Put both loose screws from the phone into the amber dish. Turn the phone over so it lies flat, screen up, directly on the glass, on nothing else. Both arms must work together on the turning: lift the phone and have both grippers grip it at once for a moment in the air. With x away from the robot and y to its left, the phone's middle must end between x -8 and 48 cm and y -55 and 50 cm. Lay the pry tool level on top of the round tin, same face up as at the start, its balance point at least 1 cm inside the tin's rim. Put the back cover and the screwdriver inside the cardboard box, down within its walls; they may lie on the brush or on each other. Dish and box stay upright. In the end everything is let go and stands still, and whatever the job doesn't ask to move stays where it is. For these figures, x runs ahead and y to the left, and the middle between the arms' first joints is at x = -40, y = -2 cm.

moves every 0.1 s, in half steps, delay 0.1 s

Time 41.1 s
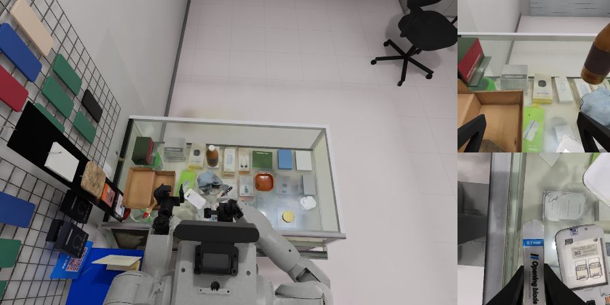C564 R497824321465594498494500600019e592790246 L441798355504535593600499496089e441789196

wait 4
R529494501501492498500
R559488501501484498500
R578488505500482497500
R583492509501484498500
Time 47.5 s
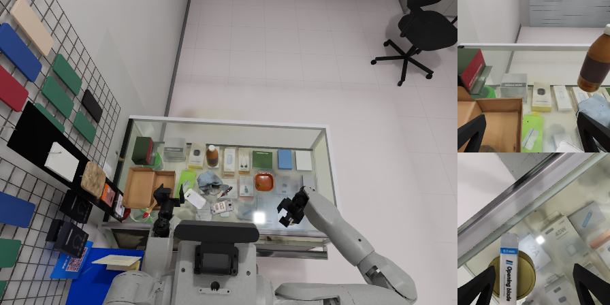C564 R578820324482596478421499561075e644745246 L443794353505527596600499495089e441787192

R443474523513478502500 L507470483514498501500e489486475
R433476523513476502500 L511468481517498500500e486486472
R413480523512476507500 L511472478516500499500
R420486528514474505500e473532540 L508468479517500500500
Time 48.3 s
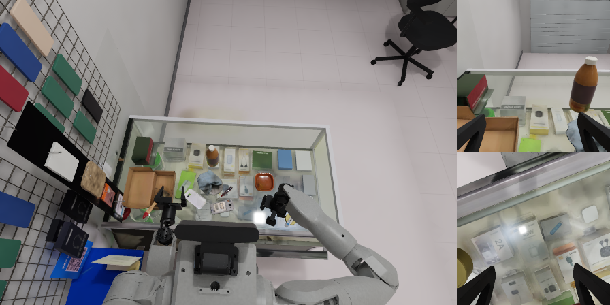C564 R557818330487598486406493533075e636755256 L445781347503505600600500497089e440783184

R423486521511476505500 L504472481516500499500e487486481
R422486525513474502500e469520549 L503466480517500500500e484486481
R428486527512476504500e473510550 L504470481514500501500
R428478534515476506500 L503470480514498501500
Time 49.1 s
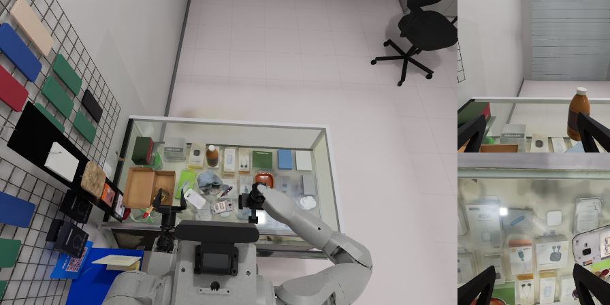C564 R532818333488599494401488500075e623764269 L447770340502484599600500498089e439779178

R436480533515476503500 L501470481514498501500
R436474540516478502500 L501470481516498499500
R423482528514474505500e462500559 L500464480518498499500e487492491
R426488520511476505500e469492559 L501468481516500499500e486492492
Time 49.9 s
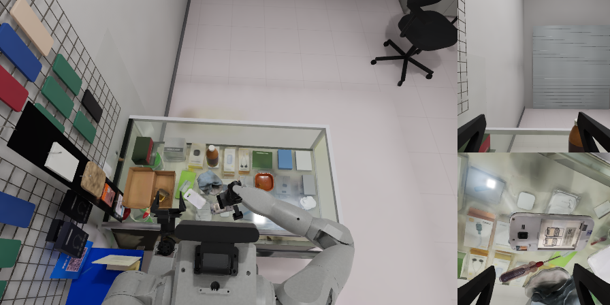C564 R507818340487599505407490465075e610765287 L447757333502462592600501499089e439776174

R423482523514472505500 L501466478518498499500
R438474541516478502500 L501468481516498499500
R429480530513478502500e458474564 L501468481516498499500e495496496
R420488518512474504500e458466571 L501464478517500500500e492498497
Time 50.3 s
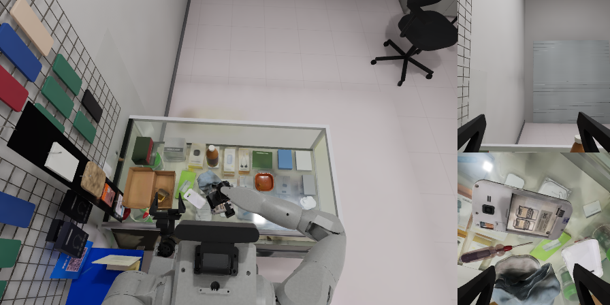C564 R494818342485598510414492449075e603764296 L447751330500451587600500500089e439776174

R428486524512474504500e459462569 L503468482514500501500
R428476541515476503500 L503468482514500501500
R428482537515476503500 L501468481517500500500
R432494522512478504500e454468556 L501468481517500500500
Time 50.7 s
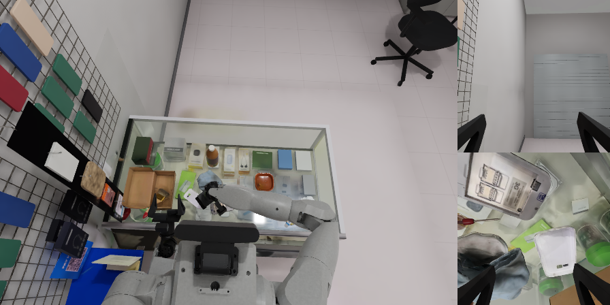C564 R481818346482597514424495435075e595759306 L448744326501442582600500499089e439775173

R453498500503486502500e474456553 L500482490510498500500
R465490514506488502500e477450552 L499484492508498499500e489500502
R464478538510490503500 L499484492508498499500e486500502
R466486532510490503500 L504482491507502500500
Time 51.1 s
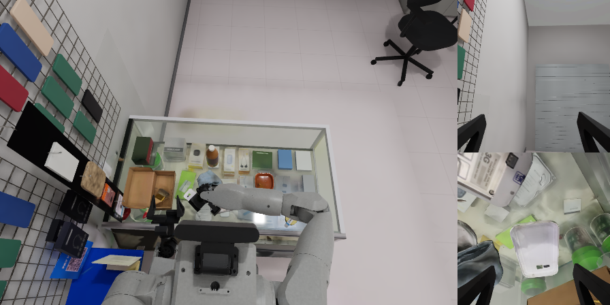C564 R473821345480597514432497426075e589754314 L447741324499436577600499501089e439775173

R467494511506490502500e475468534 L503484492507502500500
R472500497502490501500e481464533 L500486493507500500500
R476488509503492502500 L501490496
R472474524506496505500 L500490497504500501500
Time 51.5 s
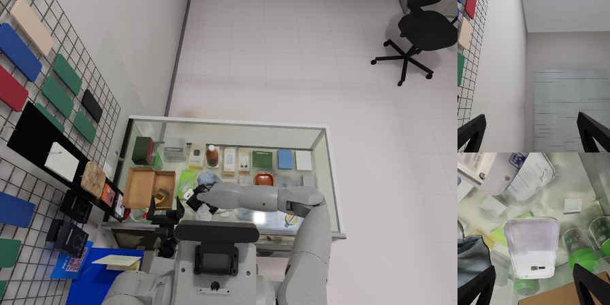C564 R469824345479597515438499422075e585750318 L448739323500433575600500500089e438775174

R480486517505496504500 L501488496
R477492508503496502500e484482518 L501488496506500499500
R482494504502496501500e485480517 L501490496e482502504
R485486507 L500494497e482502504
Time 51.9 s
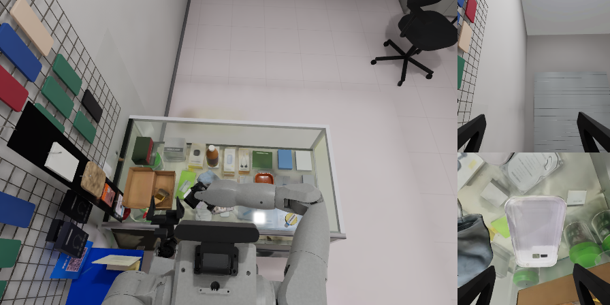C564 R466823347478596517440501420075e583749320 L448737322499432573600499501089e437775174

R489480512 L503496500
R493484510
R494486505
R494486505
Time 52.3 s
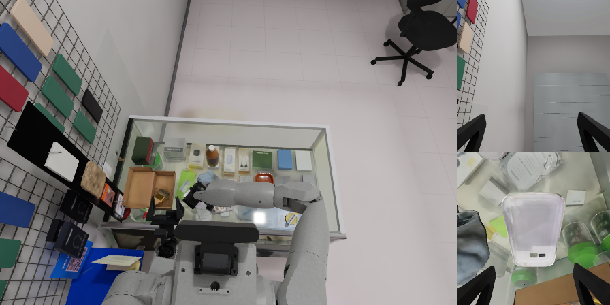C564 R465823348478596518440501420075e582747322 L448737322500431573600499500089e435775174

R495488504
R498492503
R498498499
hold
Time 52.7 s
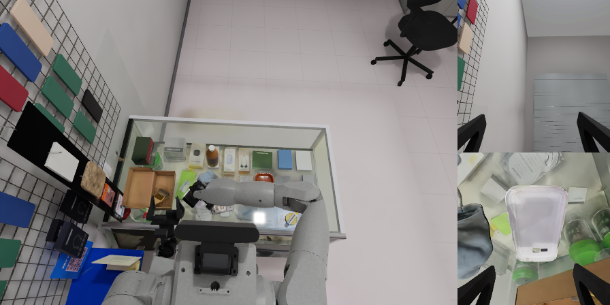C564 R465822349478596518440501420075e582747322 L448737322500431573600500500089e435776174

hold
R497520498
R495536496
R496534499500500497500
R500536493
R499528494
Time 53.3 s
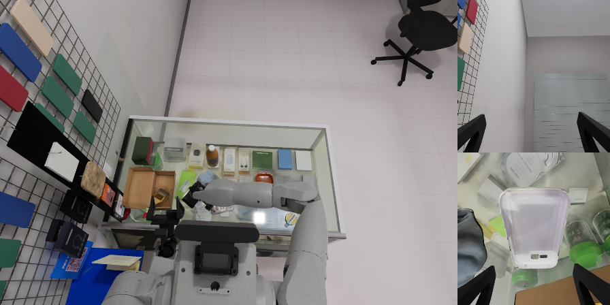C564 R464826349478596518440501420075e580748322 L448736322500431573600500500089e435776174

R500526497
R501524498
R501520498
R501518498e499518487
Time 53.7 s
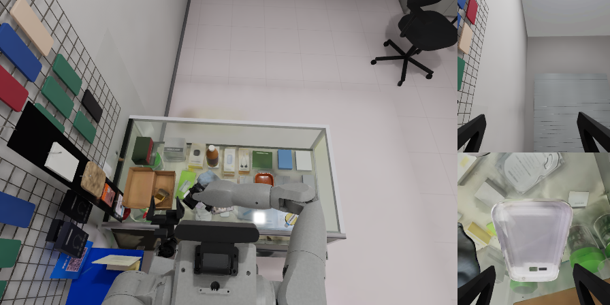C564 R464830348478596517440501420075e579750321 L448736322500431573600500500089e435776174

R501518498e499520487
R501518496
R502514497
R503512500
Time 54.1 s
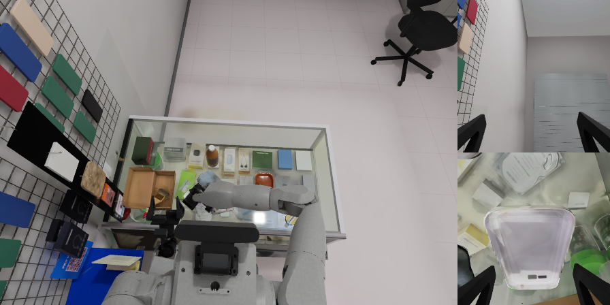C564 R464832348478596517439500420075e579752319 L448736322500431573600500500089e435776174

R501508498
R501506498
R500504497
R501504498
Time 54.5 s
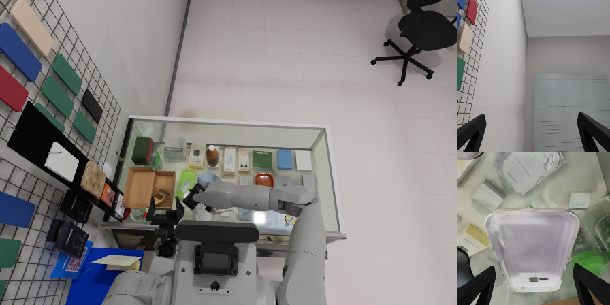C564 R464833349478596518440501420075e579752319 L448736322500431573600500500089e435776174

R501504498
R501504498
hold
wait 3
R500500500500500500479
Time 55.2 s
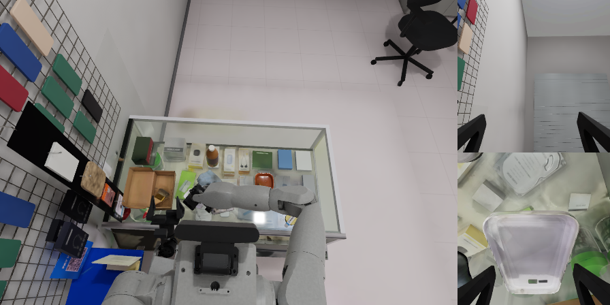C564 R464833348478596517440501420075e579753319 L448736322500431573600500500089e435776174

R500500500500500500479
R500500500500500500488
R500500500500500500495
R500500500500500500495
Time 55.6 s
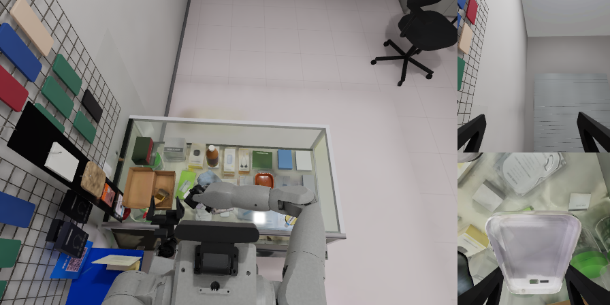C564 R464833348478596517440501420059e579752319 L448736322500431573600500500089e435776174

R500500500500500500495
R497468500500500500505
R493436500
R493416500
R496408509
R503444510
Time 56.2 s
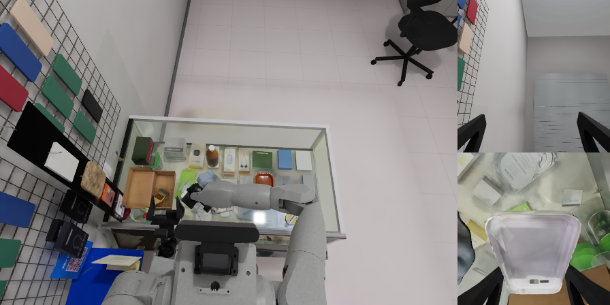C564 R462823347478596517440500420059e579750321 L448736322500431573600500500089e435776174

R508480506e509480511
R506500502e504486508
R506502499
R502496504
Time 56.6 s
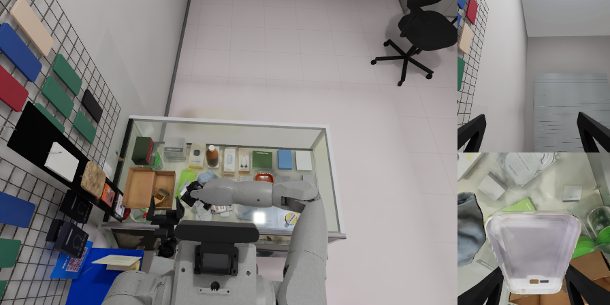C564 R462818347478596517441501419059e580747323 L448736322500431573600500500089e435776174

R499496504
R500498503
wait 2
R479500512500514500500
R455498521497530500500
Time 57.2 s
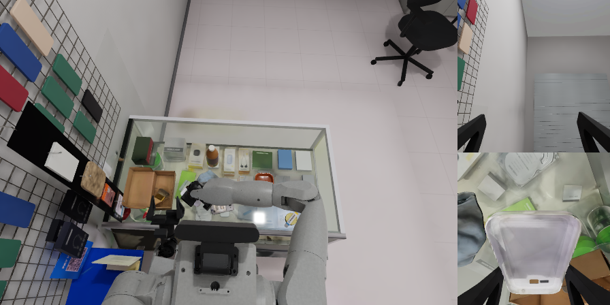C564 R463818349479596517437500422059e577748323 L448736322500431573600500500089e435776174

R435498524497534500500
R422502505494532501500
R428504504494532501500
R428504507494532501500
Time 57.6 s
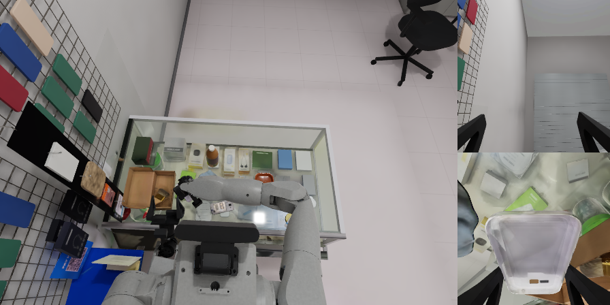C564 R453817354484596521421500439059e567751323 L448736322500431573600500500089e435776174

R434502516496534499500
R433500518496534499500
R429500512496532499500
R429500510496532499500
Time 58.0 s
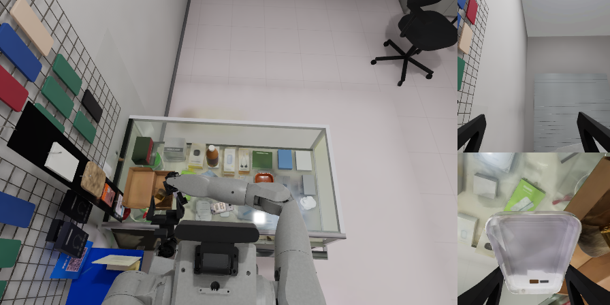C564 R440817360490597522407499463059e550754322 L448736322500431573600500500089e435776174

R430502511496534499500
R429502512497534500500
R432508512493532500500
R436512510490528500500
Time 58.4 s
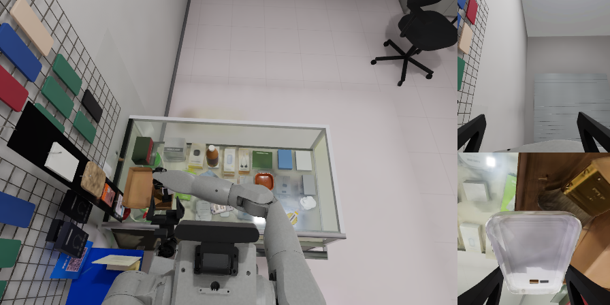C564 R428817365496598521401499487059e534755319 L448736322500431573600500500089e435776174

R458510504493518500500
R477520498491508499500
R491532496486502499500
R499536502484502498500
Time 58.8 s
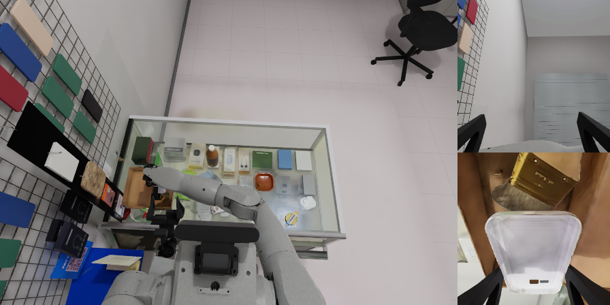C564 R422820366498599514400499496059e523755317 L448736322500431573600500500089e435776174

R499530502488502499500
R494522498491500499500
R488516493493498500500
R487508491
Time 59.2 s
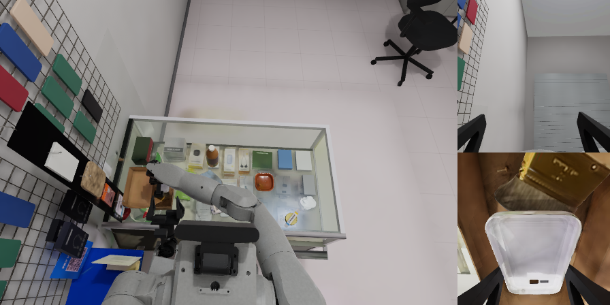C564 R424826368501600508400501498059e520755315 L448736322500431573600500500089e435776174

R490508493494500501500
R495514496493500500500
R494516498493500500500
R494512495
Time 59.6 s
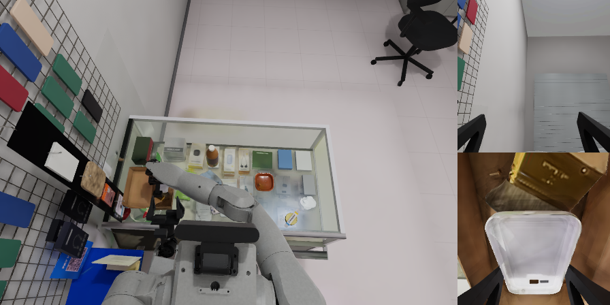C564 R423828368500600504400500498059e517754314 L448736322500431573600500500089e435776174

R493506492
R495502494
R495500494
R495502494
R495500494
R496500495
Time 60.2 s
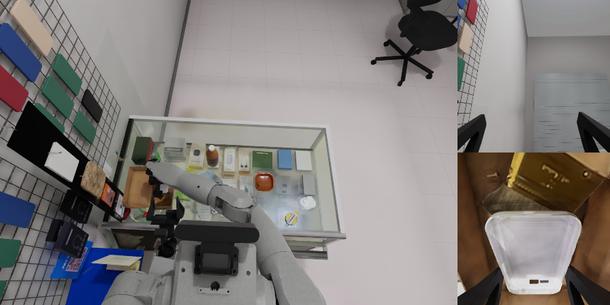C564 R423828367500600503400500498059e516754314 L448736322500431573600500500089e435776174

R498500496
hold
hold
R500502500500498500514
R500502500500498500509
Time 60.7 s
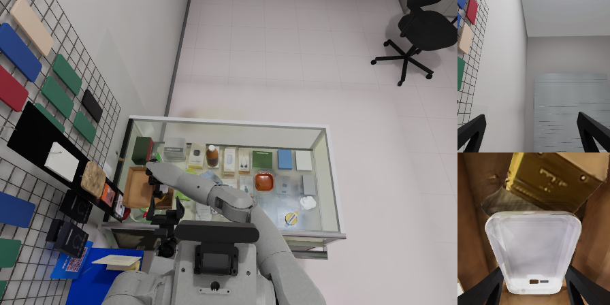C564 R423828367500600503400500497061e516754314 L448736322500431573600500500089e435776174

R498500499500500500506
hold
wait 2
R502476501
R502452501
